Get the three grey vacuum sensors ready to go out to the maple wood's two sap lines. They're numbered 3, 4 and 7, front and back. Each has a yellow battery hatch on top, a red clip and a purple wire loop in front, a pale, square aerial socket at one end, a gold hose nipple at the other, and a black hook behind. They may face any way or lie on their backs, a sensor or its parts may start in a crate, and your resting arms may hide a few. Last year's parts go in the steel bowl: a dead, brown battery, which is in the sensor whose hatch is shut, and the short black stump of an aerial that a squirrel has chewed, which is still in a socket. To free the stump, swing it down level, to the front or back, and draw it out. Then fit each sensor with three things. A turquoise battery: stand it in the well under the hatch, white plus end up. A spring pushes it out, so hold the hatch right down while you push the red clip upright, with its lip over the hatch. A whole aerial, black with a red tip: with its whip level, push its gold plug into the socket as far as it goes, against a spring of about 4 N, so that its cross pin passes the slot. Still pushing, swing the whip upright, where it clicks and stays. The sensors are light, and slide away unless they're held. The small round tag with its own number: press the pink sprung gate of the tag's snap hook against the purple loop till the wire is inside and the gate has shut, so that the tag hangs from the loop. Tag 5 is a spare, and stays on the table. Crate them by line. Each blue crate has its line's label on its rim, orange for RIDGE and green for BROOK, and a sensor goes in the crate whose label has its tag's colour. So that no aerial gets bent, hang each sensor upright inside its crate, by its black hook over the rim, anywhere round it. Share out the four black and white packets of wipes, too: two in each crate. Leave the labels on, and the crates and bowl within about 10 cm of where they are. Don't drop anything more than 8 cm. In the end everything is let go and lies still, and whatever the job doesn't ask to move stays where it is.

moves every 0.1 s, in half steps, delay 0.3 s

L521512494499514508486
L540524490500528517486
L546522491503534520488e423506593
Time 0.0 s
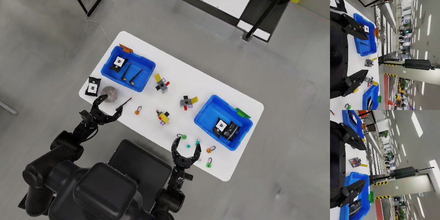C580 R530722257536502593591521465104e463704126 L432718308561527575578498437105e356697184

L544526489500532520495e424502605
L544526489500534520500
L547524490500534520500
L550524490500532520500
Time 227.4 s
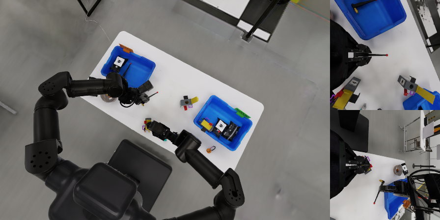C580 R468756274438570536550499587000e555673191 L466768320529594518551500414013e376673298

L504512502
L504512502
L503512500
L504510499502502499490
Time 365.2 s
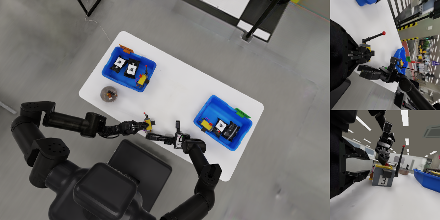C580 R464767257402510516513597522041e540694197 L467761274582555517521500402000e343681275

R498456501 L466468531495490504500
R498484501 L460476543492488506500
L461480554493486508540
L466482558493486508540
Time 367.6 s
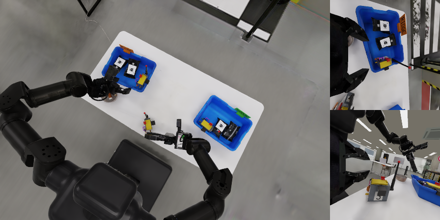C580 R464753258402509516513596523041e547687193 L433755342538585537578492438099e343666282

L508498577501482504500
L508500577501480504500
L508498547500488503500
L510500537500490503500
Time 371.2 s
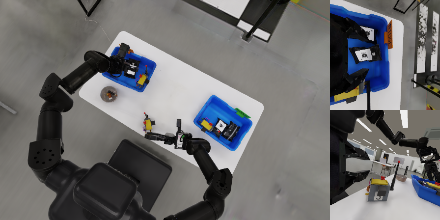C580 R464753258402509516513596523041e547687193 L438768378521589540588501453099e378678296

L499528498
L498530497
L499524498
L499520498
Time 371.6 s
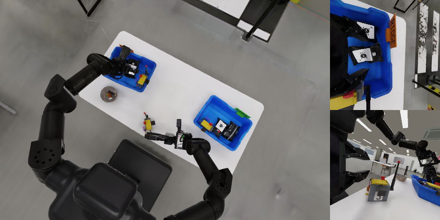C580 R464753258402509516513596523041e547687193 L438774378521589540588501453099e380681296

L499516498
L498518497
L498518497
L500516497
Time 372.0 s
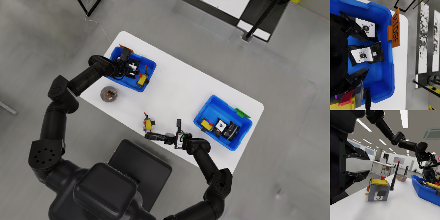C580 R464753258402509516513596523041e547687193 L438778378521589540588501453099e383682295

L499510498500500500460
L500506497500500500460
L499504498500500500460
L499502498500500500460
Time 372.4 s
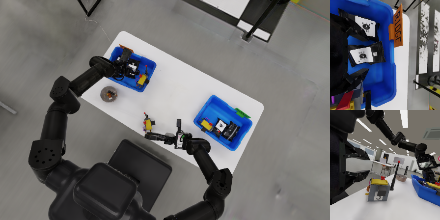C580 R464753258402509516513596523041e547687193 L438781378521589540588501453096e384683295

L499504498500502500460
L498504497500500500460
L498504497498500501460
L498504497498500501460
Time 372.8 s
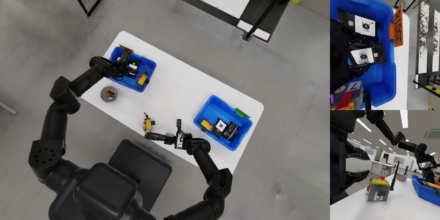C580 R464753258402509516513596523041e547687193 L438781378521589540588500453063e384683295

L498504497
L499502498
hold
hold
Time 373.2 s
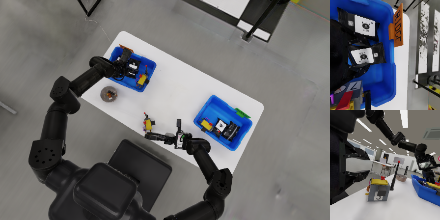C580 R464753258402509516513596523041e547687193 L438781378521589540588500453063e383683295

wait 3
L499476498
L499450498
L506418508
L512398513504500495490
L517406512504500495490
L516422508505498496490
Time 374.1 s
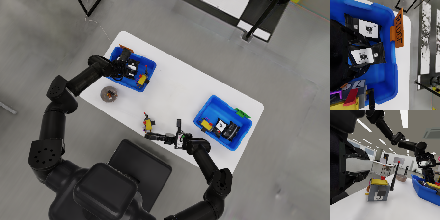C580 R464753258402509516513596523041e547687193 L436777376519590538588502453063e381681295

L518460504504496495490
L515490504504496495490
L511506502503494498490
L516504501
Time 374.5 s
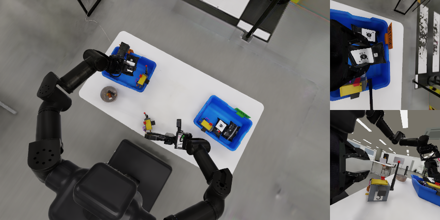C580 R464753258402509516513596523041e547687193 L438762376519590540589501454063e376677296

L515500504502496496490
L511500504
L511500504502496496490
L509496506
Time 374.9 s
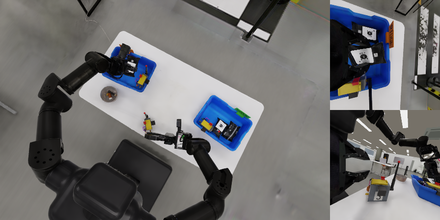C580 R464753258402509516513596523041e547687193 L439765375518590540590502456063e376678296

L508490507
L507488510
L507486510e504506499
L507486510
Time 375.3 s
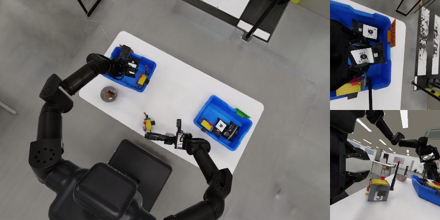C580 R464753258402509516513596523041e547687193 L439767374517590540590502457063e376680295

L509488508
L506492505
L504494505
L502496503
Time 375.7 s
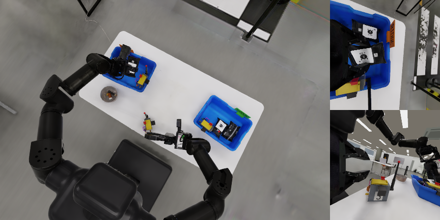C580 R464753258402509516513596523041e547687193 L440766375518589541591501458063e377680295

hold
hold
hold
hold
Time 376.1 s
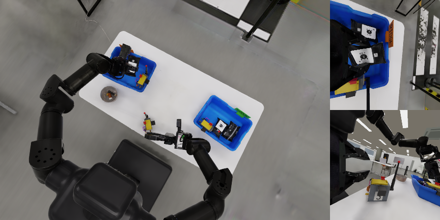C580 R464753258402509516513596523041e547687193 L440765375519589542591501458063e377680295

L500524500
L501542502
L498536497
L497530500
L498528504
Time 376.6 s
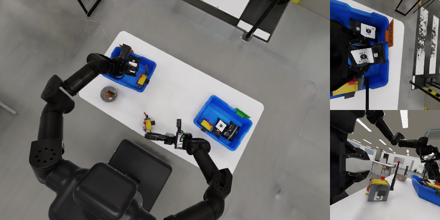C580 R464753258402509516513596523041e547687193 L441767376519589542591500458063e378681295

L499532498
L498524501
L498514501
L498512501
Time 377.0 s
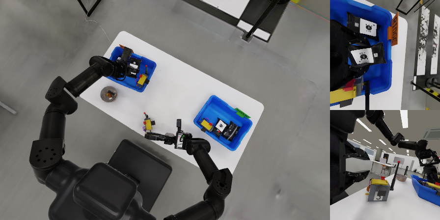C580 R464753258402509516513596523041e547687193 L441774376519589541591500458063e380683294

L498514501
L497514500
L497514500
L498514501
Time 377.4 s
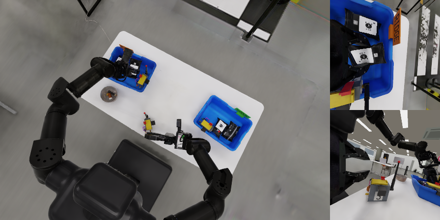C580 R464753258402509516513596523041e547687193 L441777376519589541591500458063e382684294

L499512498
L497508500498500501514
L498504501498500501514
L500498503500500500512
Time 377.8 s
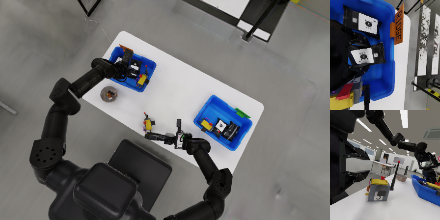C580 R464753258402509516513596523041e547687193 L441779376519589541591500458063e383685294

L500498503500500500505
hold
hold
hold
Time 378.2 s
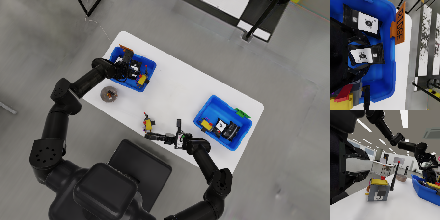C580 R464753258402509516513596523041e547687193 L441780376519589541591500458075e384685294

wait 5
R522500486 L497470492
R545500474 L495442486
R536502481 L496452495
R525500486 L498456491
